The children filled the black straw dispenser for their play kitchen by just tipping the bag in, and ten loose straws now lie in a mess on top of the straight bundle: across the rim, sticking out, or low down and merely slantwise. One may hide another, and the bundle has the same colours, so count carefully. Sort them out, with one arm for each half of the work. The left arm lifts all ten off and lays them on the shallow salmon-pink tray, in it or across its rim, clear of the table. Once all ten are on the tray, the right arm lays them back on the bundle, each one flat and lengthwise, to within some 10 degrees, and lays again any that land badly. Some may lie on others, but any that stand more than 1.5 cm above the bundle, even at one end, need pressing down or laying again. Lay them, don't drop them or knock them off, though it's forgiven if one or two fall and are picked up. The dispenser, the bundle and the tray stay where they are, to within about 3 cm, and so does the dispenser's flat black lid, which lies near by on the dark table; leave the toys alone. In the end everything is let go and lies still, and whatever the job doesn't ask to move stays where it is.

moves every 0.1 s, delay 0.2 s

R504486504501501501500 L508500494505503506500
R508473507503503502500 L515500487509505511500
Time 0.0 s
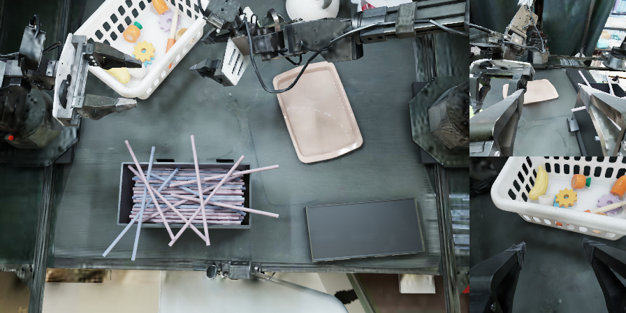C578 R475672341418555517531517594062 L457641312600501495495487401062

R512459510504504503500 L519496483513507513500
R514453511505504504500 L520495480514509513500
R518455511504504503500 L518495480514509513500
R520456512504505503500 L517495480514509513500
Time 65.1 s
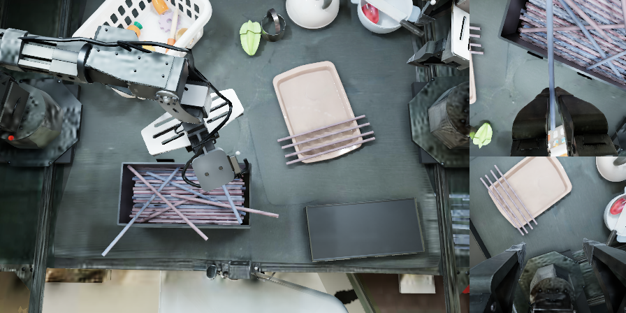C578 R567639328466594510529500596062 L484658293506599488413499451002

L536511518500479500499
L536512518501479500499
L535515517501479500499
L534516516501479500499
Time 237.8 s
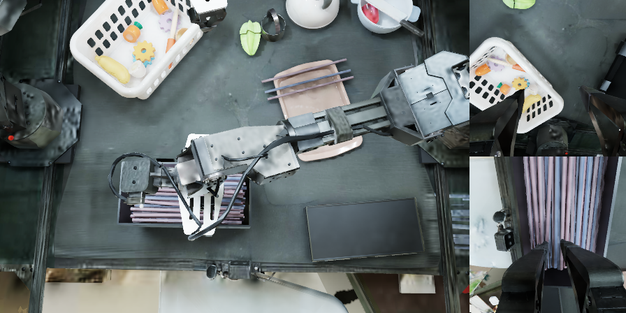C578 R480662268483598490502510599012 L482639342500600500526500403062

hold
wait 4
R510500511501498500500
R521500521502497500500
R517500519
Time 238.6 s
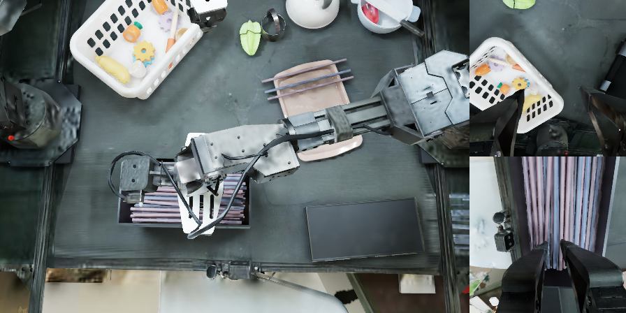C578 R481662270483598490501510599012 L482639342500600500526500403062

R519502521501498500500
R524505524501497499500
R529504529501496499500
R520504520
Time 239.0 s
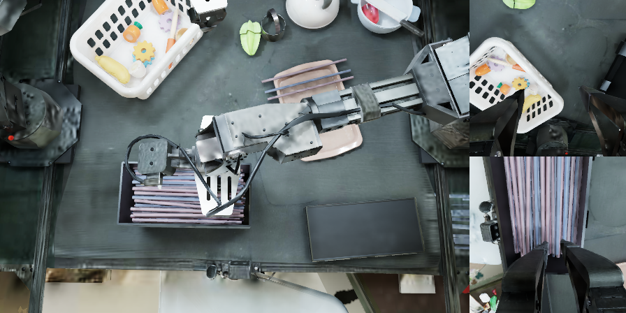C578 R488660278482598491498509600012 L482639342500600500526500403062

R519507520501498499500
R524509521501497499500
R528510527501497499500
R520507521
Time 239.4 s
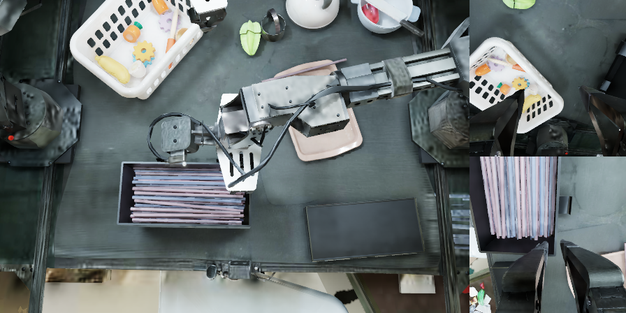C578 R496660286482598492495507600012 L482639342500600500526500403062

R521511521501498498500
R524514523501497498500
R528516527502497498500
R520513520
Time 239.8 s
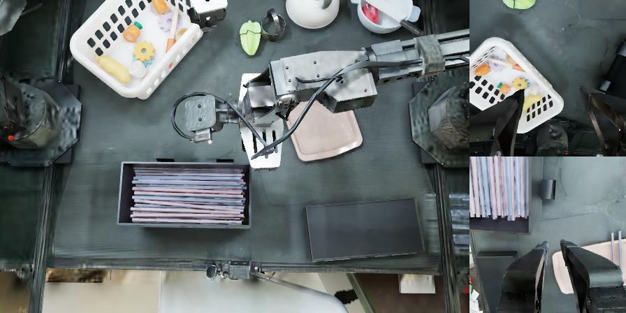C578 R504661295481598492491506599012 L482639342500600500526500403062

R520516520501498498500
R524520521501496497500
R527522527501497497500
R520518520500499497500
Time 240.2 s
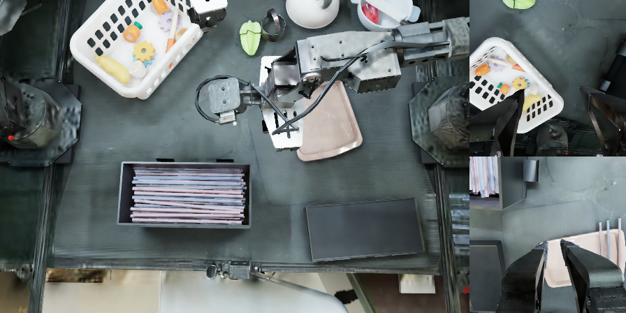C578 R512663303481598493488504599012 L482639342500600500526500403062

R519521519500499498500
R522526519500497497500
R525529524501497497500
R519524517500498497500
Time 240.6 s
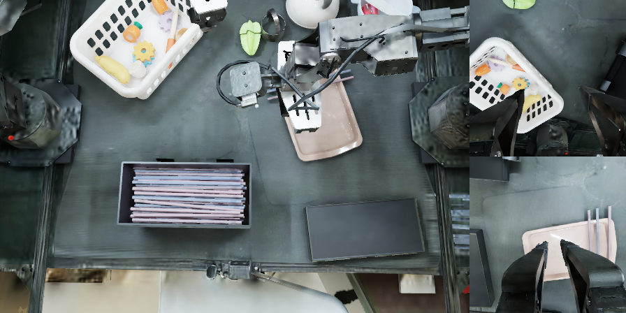C578 R519668311481598494486503599012 L482639342500600500526500403062

R519526517500498497500
R521531517500497497500
R524535521500498497500
R518528516500499497500
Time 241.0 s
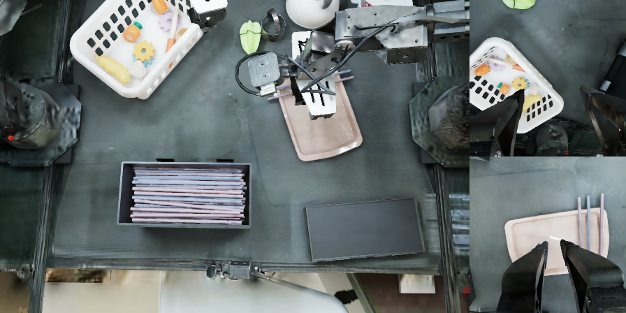C578 R526674319481598495482502598012 L482639342500600500526500403062

R518529516500499497500
R520532517500497497500
R523535520500498497500
R518529515499499497500
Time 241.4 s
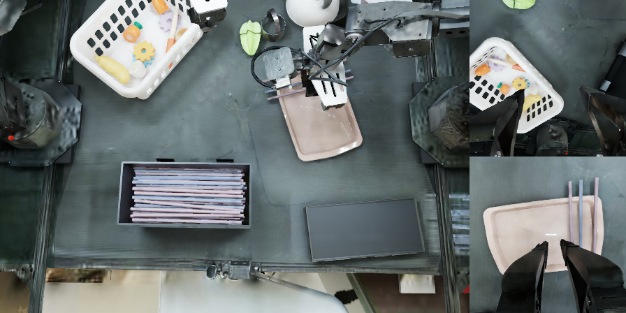C578 R532681326480598496479500598012 L482639342500600500526500403062

R516526511499499497500
R515524509499499497500
R515524508499499496500
R514522507499499496500
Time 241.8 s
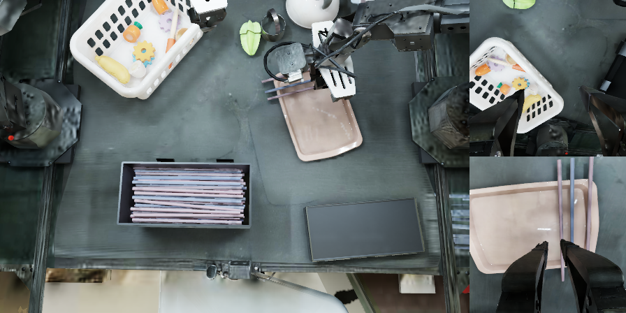C578 R537688332480598496477499597012 L482639342500600500526500403062

R512520505499499496500
R510519503498499496500
R510519502498500496500
R510519502498500496500
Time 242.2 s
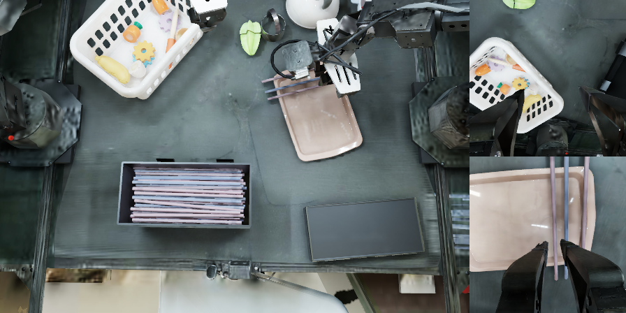C578 R539690335480598497476498597012 L482639342500600500526500403062

R510519501498500496500
R509519501498499496500
R509518500498500495500
R507516498497500495500
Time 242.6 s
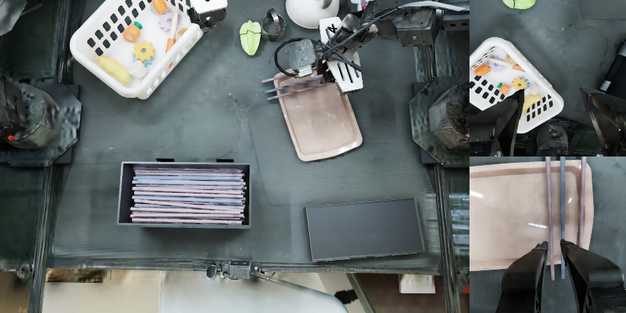C578 R541692336479598498475497597012 L482639342500600500526500403062

R506514498497500495500
R506514497497500495500
R506514497498500495500
R506513497498500496500
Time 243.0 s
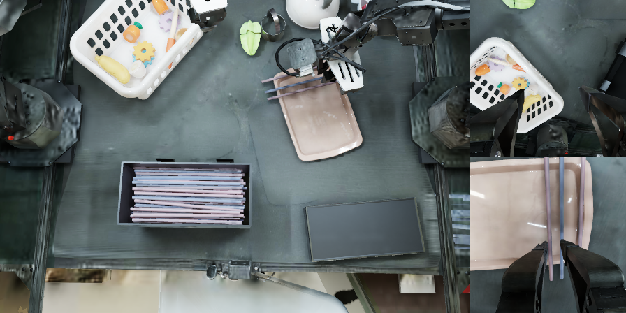C578 R541693337479598497475497597012 L482639342500600500526500403062

R505510497498500497500
R503506498
R502503499
R501502499
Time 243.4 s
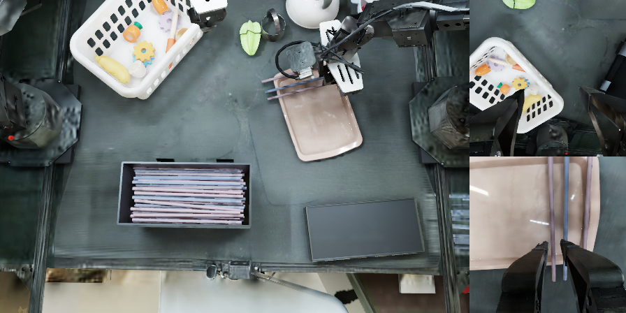C578 R542696336482598496475500597012 L482639342500600500526500403062

hold
hold
hold
hold
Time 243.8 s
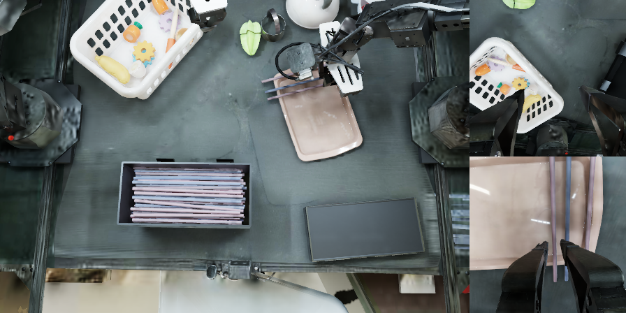C578 R543696336483598495475500597012 L482639342500600500526500403062

R500511500
R500523501
R501524500
R500518500
R500509500
R500503500
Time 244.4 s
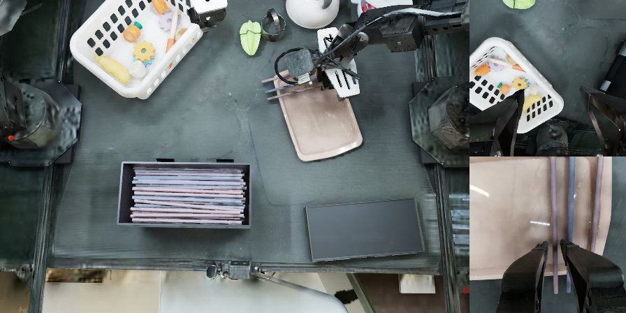C578 R543703336483598495475500597012 L482639342500600500526500403062

hold
R501500499
R500499499
hold
R500499499500499499488
R500498499500499499488
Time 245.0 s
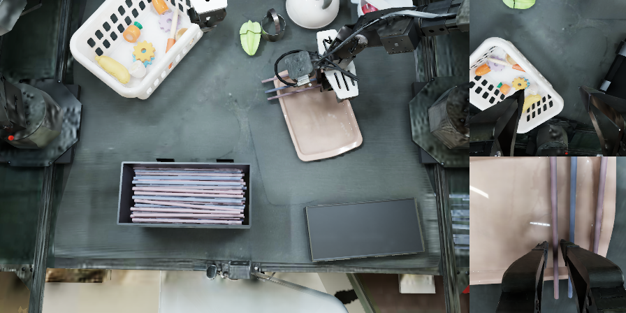C578 R543704336483598495476500597012 L482639342500600500526500403062

R499492500
R498486501
R497464501
R494444501
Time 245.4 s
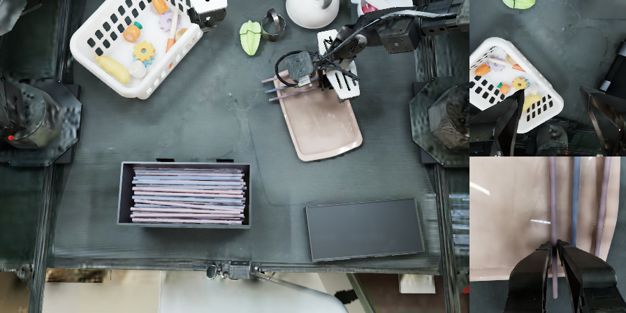C578 R544703336485599495475501597004 L482639342500600500526500403062

R495457501
R496478501
R497492501
R496494502
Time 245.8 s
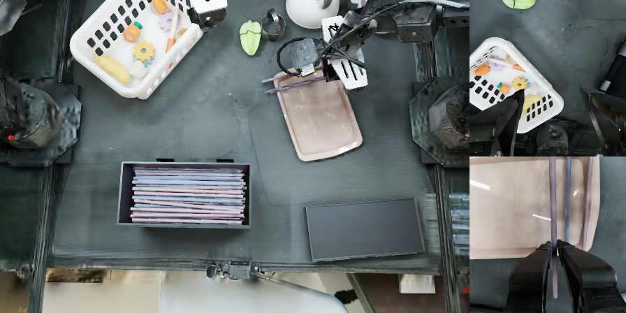C578 R544691336485599495474501597004 L482639342500600500526500403062

R495495501
R496495502
R497496501
R498497501
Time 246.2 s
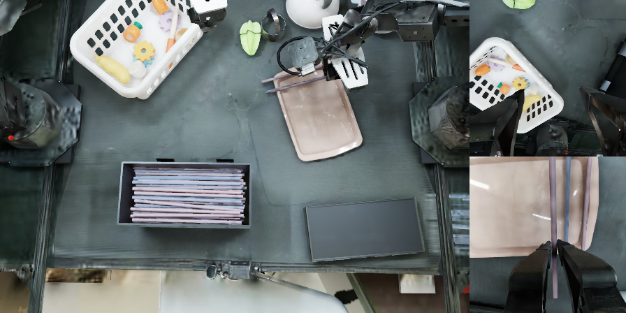C578 R543690336484599495475501597004 L482639342500600500526500403062

hold
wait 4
R490495490500502500496
R480490481500503500496
R473486472499502500496
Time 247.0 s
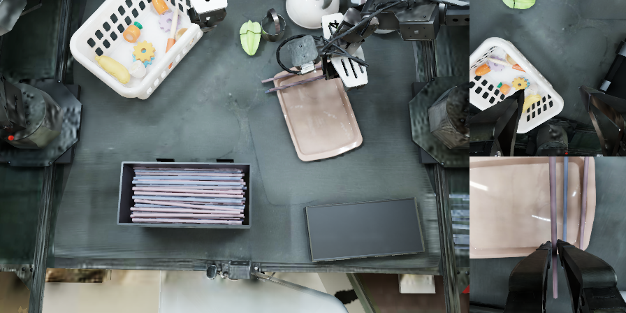C578 R542689336484599496477500597004 L482639342500600500526500403062

R472487470499501500496
R473488473500501499496
R474487474500501499496
R473487474500501499496
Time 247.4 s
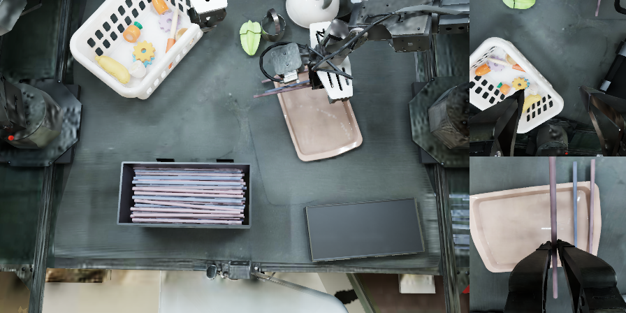C578 R532683326482598496481501598004 L482639342500600500526500403062

R472487474499502499496
R481492482
R481492482
R477489479500501500496
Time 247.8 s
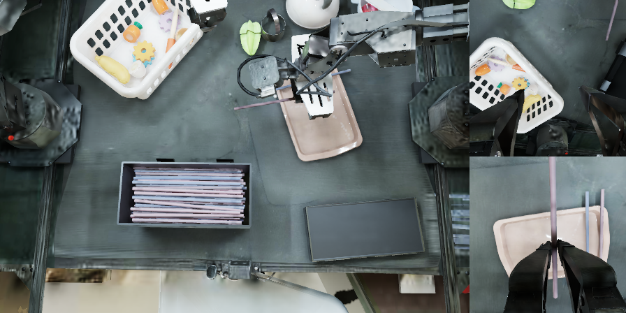C578 R524678318483598496483501599004 L482639342500600500526500403062

R473487474500502499496
R481491481
R481491481
R476489480500501500496
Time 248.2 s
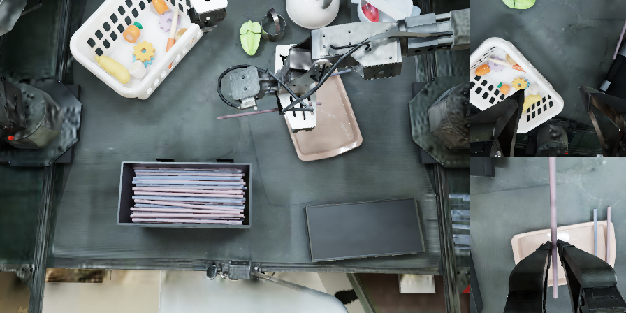C578 R516674311483598496486502599004 L482639342500600500526500403062

R472486475500502500496
R481491481
R481490481500501500496
R476488479
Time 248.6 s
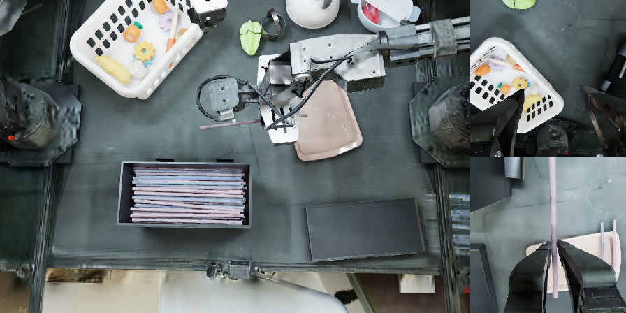C578 R508669304483598496489502599004 L482639342500600500526500403062

R471486475500502500496
R481491481
R480490481
R476488479500501500496
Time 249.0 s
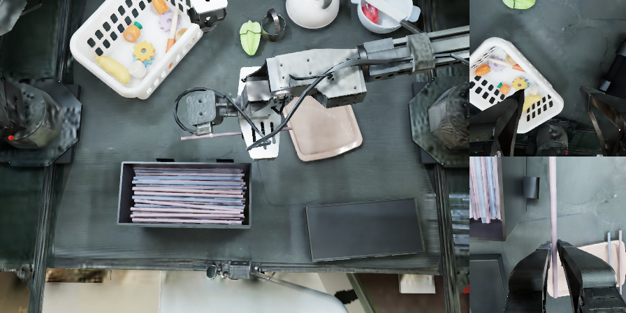C578 R500665297483598497491502600004 L482639342500600500526500403062

R472486474500502500496
R481490481
R481491481500501500496
R475490478500502501496
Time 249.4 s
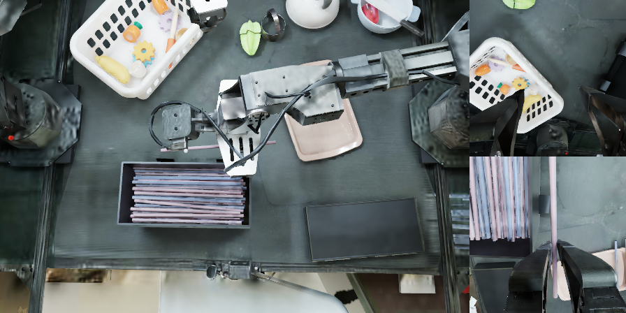C578 R492662290483599497494502600004 L482639342500600500526500403062

R471489473
R481491479
R482497478499501502496
R478502475499503504496
